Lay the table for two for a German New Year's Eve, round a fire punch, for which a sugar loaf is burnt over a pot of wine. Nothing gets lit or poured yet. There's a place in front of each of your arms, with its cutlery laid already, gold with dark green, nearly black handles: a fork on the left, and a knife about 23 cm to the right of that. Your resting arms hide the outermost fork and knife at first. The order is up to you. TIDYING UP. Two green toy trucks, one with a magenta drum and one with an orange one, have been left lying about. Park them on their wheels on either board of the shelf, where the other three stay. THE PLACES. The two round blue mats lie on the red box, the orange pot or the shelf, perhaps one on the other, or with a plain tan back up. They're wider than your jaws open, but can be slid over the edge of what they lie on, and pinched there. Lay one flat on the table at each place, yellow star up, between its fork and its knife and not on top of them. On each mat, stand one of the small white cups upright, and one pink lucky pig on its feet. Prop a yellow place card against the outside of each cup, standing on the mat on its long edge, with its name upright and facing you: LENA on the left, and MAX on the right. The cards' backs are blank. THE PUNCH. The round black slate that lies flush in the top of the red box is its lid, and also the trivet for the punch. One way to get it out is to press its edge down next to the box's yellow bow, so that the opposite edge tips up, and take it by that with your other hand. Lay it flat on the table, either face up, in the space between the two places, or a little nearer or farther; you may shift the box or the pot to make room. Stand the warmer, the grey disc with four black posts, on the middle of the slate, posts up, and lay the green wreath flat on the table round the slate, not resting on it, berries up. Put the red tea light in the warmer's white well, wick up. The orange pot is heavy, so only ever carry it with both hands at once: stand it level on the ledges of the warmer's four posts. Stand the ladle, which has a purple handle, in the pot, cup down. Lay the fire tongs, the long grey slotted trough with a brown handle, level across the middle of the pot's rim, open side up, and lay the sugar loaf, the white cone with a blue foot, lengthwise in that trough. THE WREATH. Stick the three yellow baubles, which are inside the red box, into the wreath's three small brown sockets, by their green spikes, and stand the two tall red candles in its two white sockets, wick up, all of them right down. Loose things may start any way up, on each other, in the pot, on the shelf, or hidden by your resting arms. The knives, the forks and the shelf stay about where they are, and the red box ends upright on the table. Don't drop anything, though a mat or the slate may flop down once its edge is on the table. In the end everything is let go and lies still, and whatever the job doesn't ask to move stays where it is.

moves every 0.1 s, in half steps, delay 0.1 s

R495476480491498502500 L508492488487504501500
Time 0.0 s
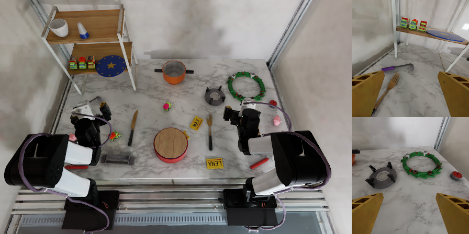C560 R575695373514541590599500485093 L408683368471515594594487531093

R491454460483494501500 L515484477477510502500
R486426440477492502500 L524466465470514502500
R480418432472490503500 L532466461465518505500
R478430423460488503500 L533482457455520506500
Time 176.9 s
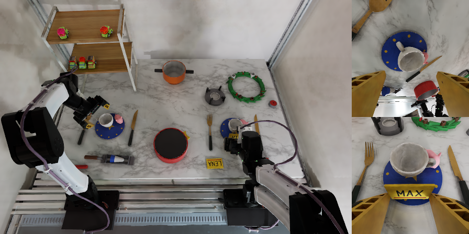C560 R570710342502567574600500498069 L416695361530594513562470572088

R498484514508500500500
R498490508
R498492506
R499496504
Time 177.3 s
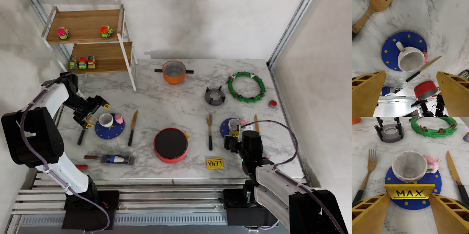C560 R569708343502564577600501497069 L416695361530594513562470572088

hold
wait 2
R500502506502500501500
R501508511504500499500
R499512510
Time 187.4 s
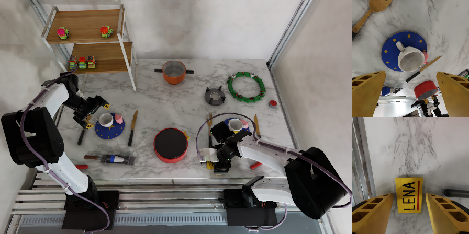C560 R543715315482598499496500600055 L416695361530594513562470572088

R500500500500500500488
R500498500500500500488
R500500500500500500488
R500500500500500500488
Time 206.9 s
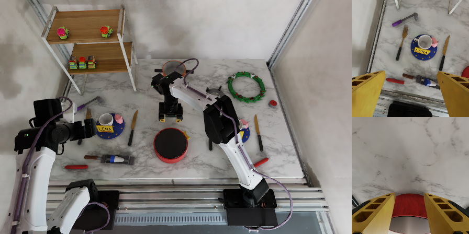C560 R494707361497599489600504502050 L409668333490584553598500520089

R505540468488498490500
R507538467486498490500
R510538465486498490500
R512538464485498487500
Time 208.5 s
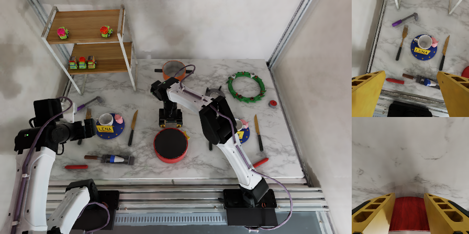C560 R495712356501598483600499502050 L409668333490584553598500520089

R497496503
R497496503
R497496503
R497496503
R498496491
R498498479
R501498469
R497492466
R495480467506502508500
R497480458503500505500
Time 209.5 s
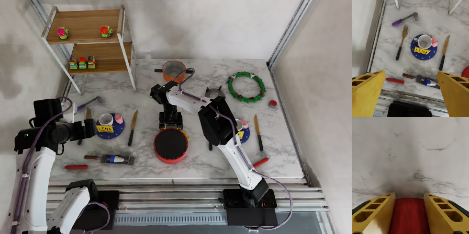C560 R495715353502598482600498501050 L409668333490584553598500520089

R499482452
R498486449
R499488452
R499490452
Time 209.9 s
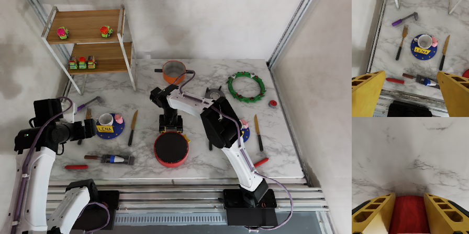C560 R495713348502599484600499501050 L409668333490584553598500520089

R499492460
R499492466
R499492473
R499492475
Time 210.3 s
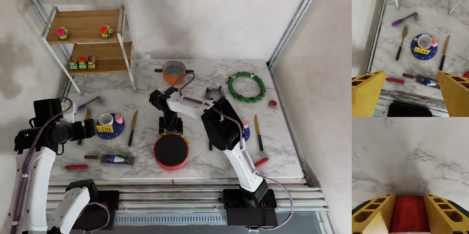C560 R496713346502599485600498501050 L409668333490584553598500520089

R499492475
R499492475
R498492477
R498494485
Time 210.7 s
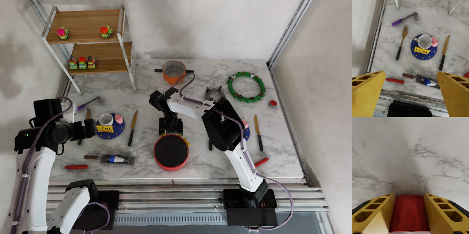C560 R495713344501599484600499501050 L409668333490584553598500520089

R500494492
R501496496
R501496496
hold
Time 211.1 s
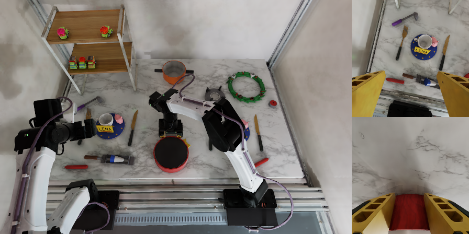C560 R495713343501599484600499502050 L409668333490584553598500520089

hold
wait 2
R502468501502498501494 L539508494504506478494
R504440501502498501494 L580518488506512456494
R506428502504492501488 L623530479505514431488
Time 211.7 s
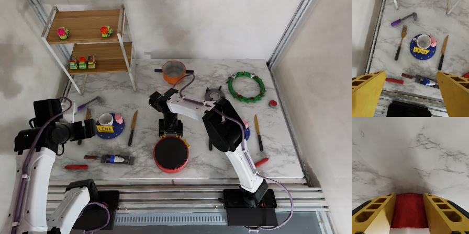C560 R495712342501598483600500502046 L411669333493584554598496519086

R507422506506486502488 L648534476504516414488
R512428508510480501488 L665536474493518400488
R520434510513476498488 L669530475488520397488
R524436503517472499488 L672522480478522396488
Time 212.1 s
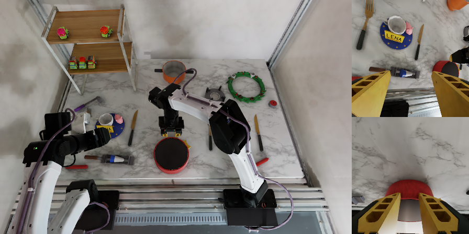C560 R496702340500598482600501506029 L431677326529581552591460513068

R523438500520466502488 L673514483473524399488
R540436484530452504488 L669510484465524405488
R561438468536440504490 L662510486457526411488
R557484477536442504492 L637510493461522431488
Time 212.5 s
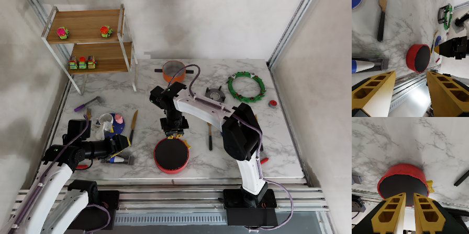C560 R501691332501599484597503523011 L455684320568566532566426515050

R530526504539448509495 L615506504473516449488
R505560535533466507500 L587498510491510466488
R490568549526482505500 L565496512500506479490
R477540560525490507500 L542490514504502485494
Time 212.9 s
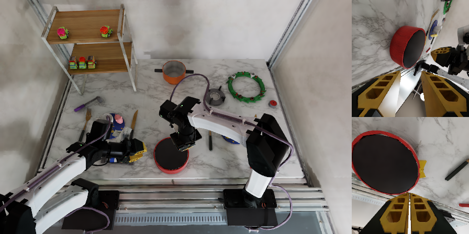C560 R511693322503599489589503545000 L471690318582556513551418526032

R476522562525494507500 L526490512505500489500
R482518557524496505500 L514494508504500493500
R487516552520498502500 L512498503
R490516551520498502500 L510500503
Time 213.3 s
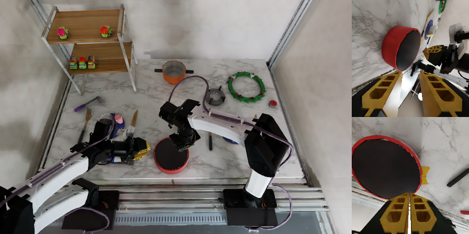C560 R509695323500600492588504547000 L474689319584552514548416526029

R490514549518498501500 L508500500
R489514545516500501500 L506502500
R493512533513500499500 L505500497
R493508523509502498500 L502500499
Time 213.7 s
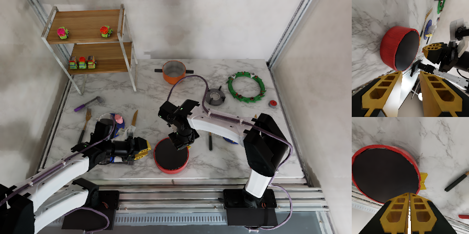C560 R508696326500600497587502549000 L475689320585551515547415524029

R496502515
R498498508
R497496503
R498496501
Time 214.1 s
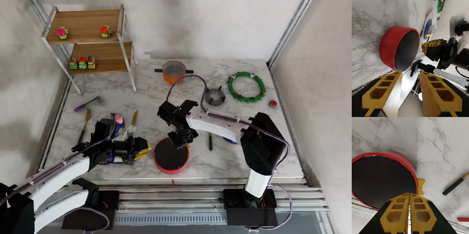C560 R508698329500600500587499549000 L475689320585551514547415524029

R498496501
R496496501
R496496501
hold
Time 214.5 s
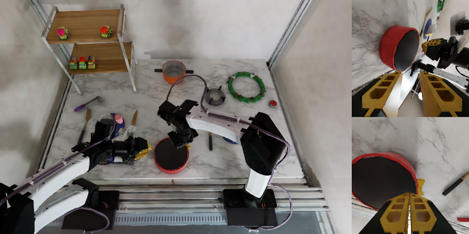C560 R508697329500600501587500549000 L475689320585551514547415524029

hold
R501500496
R501500496
R501500496
R503516490
R504532487
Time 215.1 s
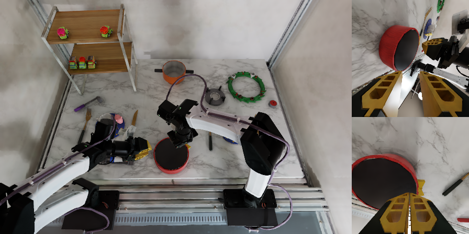C560 R507697329500600501588500548000 L475689319585550514547415524029

R504538487
R505542489
R504538493
R502534494
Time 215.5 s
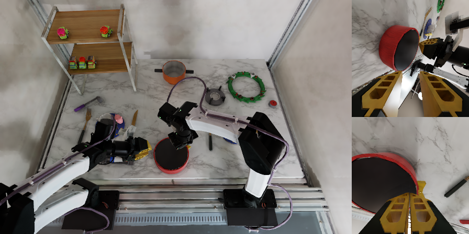C560 R508701329500600501588499548000 L475689319585550514547415524029

R502528492
R502522494
R502518492
R504518493
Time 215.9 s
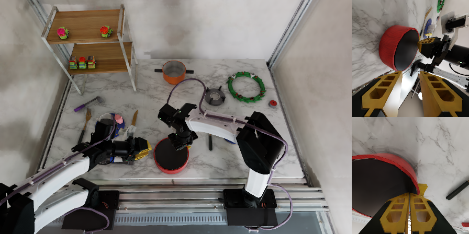C560 R508702329500600501588500547000 L475689319585550514547415524029

R504518493
R505518491
R504516493
R502510492
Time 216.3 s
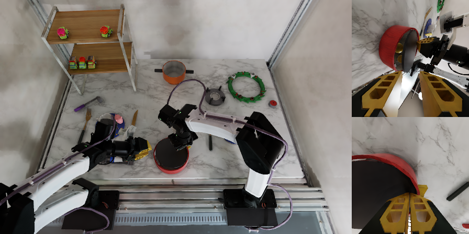C560 R508704329500600502588500547000 L475689319585550514547415524029

R502506494
R502506492
R502506492
R504504493
R504506493
R504506493
R504504495
R504506493
R504506493
R504506495
R504504493 L516506501
R504504493 L534514499499500502500
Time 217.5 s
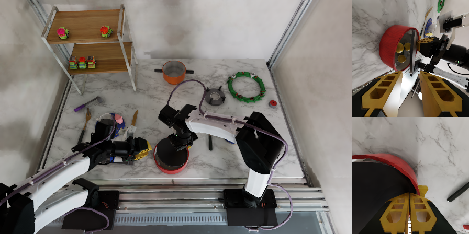C560 R508704329500600502588500547000 L475689319585551513547415524029

R504506493 L541518503
R504506495 L537516515501494502500
R504504495 L528512525504490499500
R504504493 L526508526507488498500
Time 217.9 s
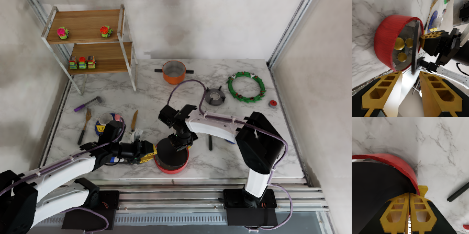C560 R508704329500600502588500547000 L481693317585553507550417525029

R504504495 L524504526507490498500
R504506495 L524506524507490498500
R504504495 L517504521507490498500
R504504495 L510498522507490496500
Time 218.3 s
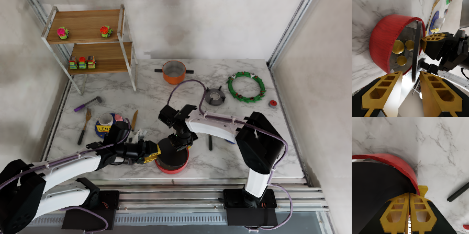C560 R508704329500600502588500547000 L484695317584554508550417525029

R504504495 L505494520507490496500
R504504495 L504496516505492497500
R504504495 L501498513504492499500
R504504495 L501500513504492499500
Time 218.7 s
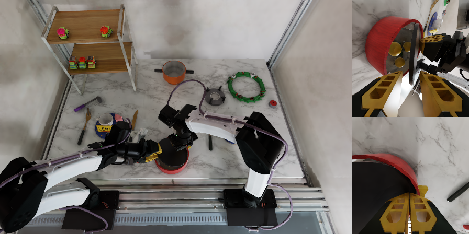C560 R508704329500600502588500547000 L485694319585552509549416524029

R504504495 L501500511504494499500
R504504495 L502498507
R504504495 L503498505
R504504495
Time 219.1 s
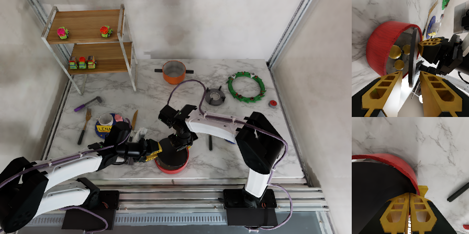C560 R508704329500600502588500547000 L485694320584552513548416524029

R504504495
R504506495
R504504495
R504504495 L499502498498500499491
R504504495 L499500498498500499491
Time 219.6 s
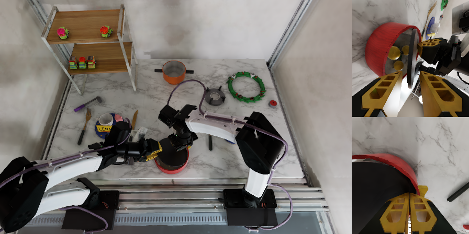C560 R508704329500600502588500547000 L485694320584552513548416524027

R504504495 L499500498498500499484
R504504495 L500498500500500500486
R504504495 L500498500500500500489
R504504495 L500498500500500500492
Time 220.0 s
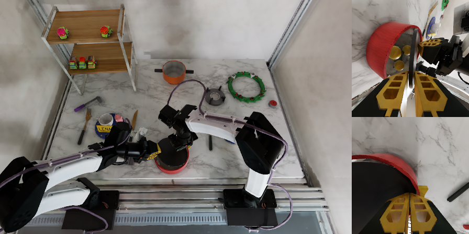C560 R508704329500600502588500547000 L485695320584552513548416525008

R504504495 L500498500500500500495
R504506495 L500498500500500500495
R504506495
R504506495
R504504493
R504504493
R504504493
R504504495
R504504495
R504506495
R504504495
R504504495
R504504495
R504504495
R504506495
R506468493 L499500498
R508428494 L499502498498502501493
R512404495 L493476496
R511380497 L489452495499500502493
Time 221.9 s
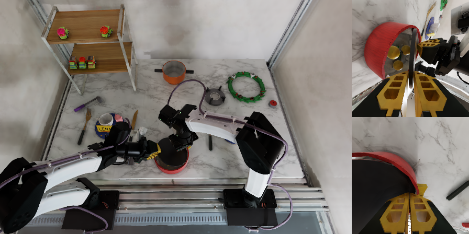C560 R508702329501600500588499547000 L485694320585551514547415524007

R516370501 L486454492
R525364501 L485472487495502505494
R523386500 L490488497497502503495
R521408498501498502500 L496488505500502500495
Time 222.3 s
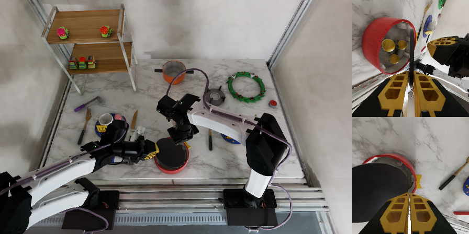C560 R507687330500600501588500547000 L483689317584554511549417527006

R521436491 L501482511505502497495
R517448490 L503480511507502496495
R512450495 L504478514508502494495
R509450498503496505500 L506476514508502494495
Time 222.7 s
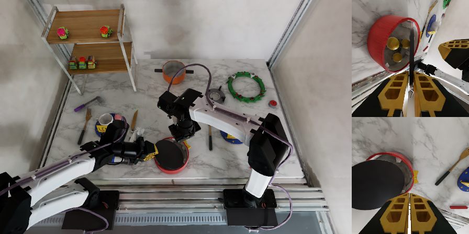C560 R509685329502600500589499546000 L483689317583555511550418528006

R507450498503496505500 L507478512508502494495
R506456500505498505500 L506482508505502495495
R507474498 L503490503503502497495
R507492498 L504494501
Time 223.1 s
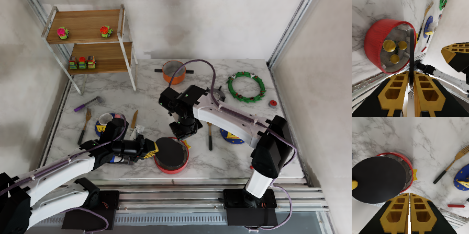C560 R509679329499600502588500548000 L483687319584553512549417526006

L502494501
R499504504 L502496501
R497504503 L502496501
R495504503 L501496502
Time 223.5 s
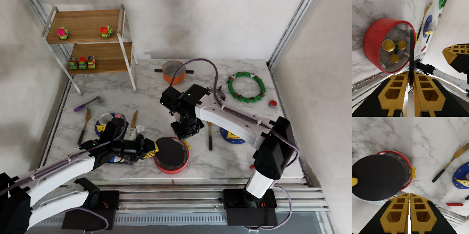C560 R510678329499600502588500548000 L483687319584553512549417525006

R495504503 L501496502
R495504503 L501498502
R498506501
R498506501
R498506501
R498506501
R529504508505512505500 L501490534504490501495
R562502516513526514500 L500480566504480501495
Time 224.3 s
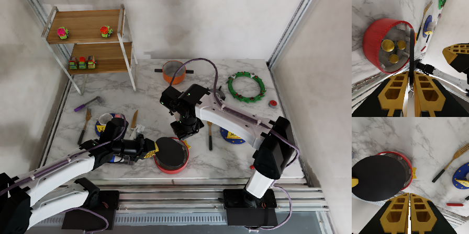C560 R510678329499600502588500548000 L483687319584553512549416525006

R613494511522538519500 L509464609513470499495
R641472509533544524500 L513460637520462497495
R650458507543544525500 L515480652520454497495
R651462510546544519500 L512498662520448495495
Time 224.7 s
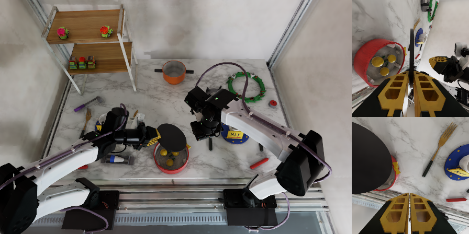C560 R530678329494599508595504530000 L486680333583549524544414524006

R655472511545542509500 L508528660518448495495
R658478514546540500500 L508542656519448493495
R656480515545536494500 L505544635517454492495
R652478514544534490500 L505538614517460492495
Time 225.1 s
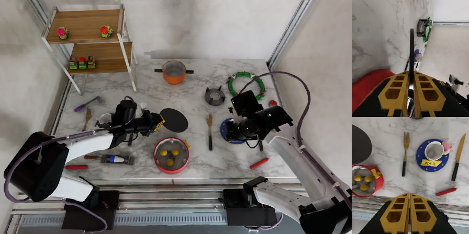C560 R556673328492595530600508503000 L489688353577548542540412527006

R637480514540530484500 L501530584515468492495
R624482517536526483500 L498532560512476493495
R589488517529516485500 L495536538507482496495
R562490518524508488500 L492544527505486497495
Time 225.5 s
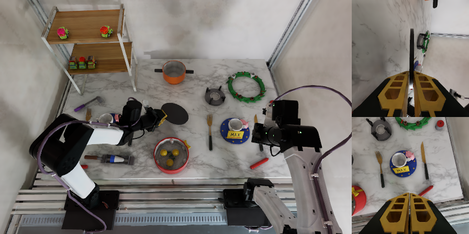C560 R580670328507589545598503478000 L490695363573544552535410527006

R526492520519498491500 L491546518502488499495
R509494519516494494500 L488550511500488500495
R503494520514494496500 L486540506498488501495
R501496517514496496500 L484530504498488501495
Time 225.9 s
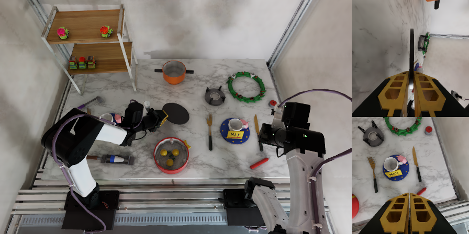C560 R585670328511587548597501476000 L491699366574542553534409525006

R502494515514498496500 L483526501495488503495
R502496515513498498500 L483530501495488503495
R502494513511498497500 L482532499493488504495
R502494513509498498500 L482532499493488504495
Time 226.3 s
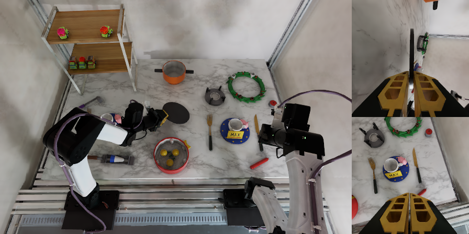C560 R585670329512586550597501477000 L491699366574541554533409524006

R502496509 L484532498493490504495
R501498504 L488526497495494503495
L494514498
L496504499
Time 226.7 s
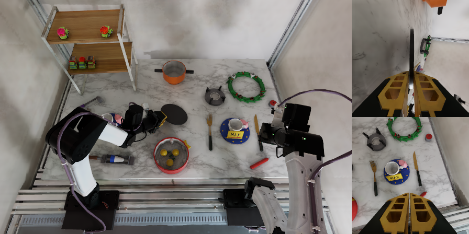C560 R585669330512584553597501478000 L489702366571543556533410527006

hold
hold
hold
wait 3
R496512536496498499538 L499504498498500501517
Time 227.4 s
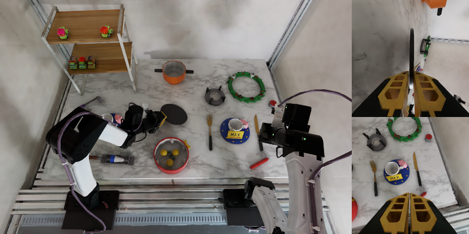C560 R585669330512584554597501477000 L489702366570543557533410527006

R492524573496496499538 L499504498498500501517
R486530621496490499522 L483492485495498503513
R487530656498488499500 L471480471493498504500
R489526671501488496500 L464456465493498504500
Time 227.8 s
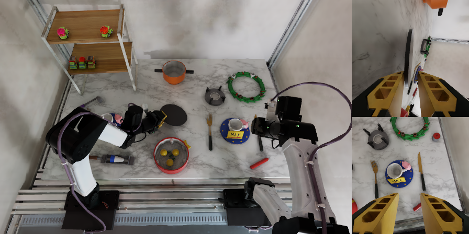C560 R583675340507587548599501484038 L488703365570544556533410529021

R487514684505488495500 L468424468
R485512683507486496500 L479410477500500500500
R485520679503484497500 L484422477
R483530670499482498500 L491448479493502504500
